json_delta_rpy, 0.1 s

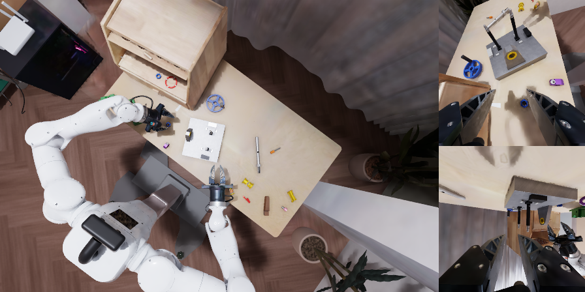R 383 -164 135, 80 55 -23, -57 82 -3, 24. L 424 160 114, 23 -52 -82, -97 -2 -26, 57. Camera 429 -148 1280, 4 3 -100, 58 -81 0

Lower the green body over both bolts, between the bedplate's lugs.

{"right": {"position": {"x": -0.4, "y": -13.8, "z": 4.0}, "rotation": {"roll": -1.6, "pitch": 1.9, "yaw": 1.4}}, "left": {"position": {"x": -3.3, "y": 5.8, "z": -1.0}, "rotation": {"roll": 2.5, "pitch": 0.1, "yaw": -1.5}, "grip": 0.68}}
